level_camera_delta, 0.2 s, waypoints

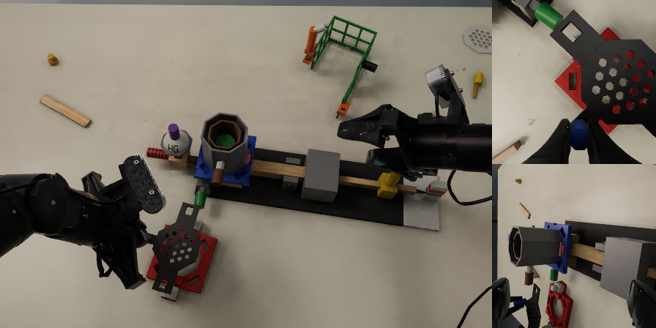R 168 540 301, -75 57 34, 60 80 -2, 90. L -143 616 192, 30 94 16, 48 0 -88, 13. Camera 705, 1 90 44, 100 -1 0

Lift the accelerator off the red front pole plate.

R500501500499499500499 L532480493506516491487
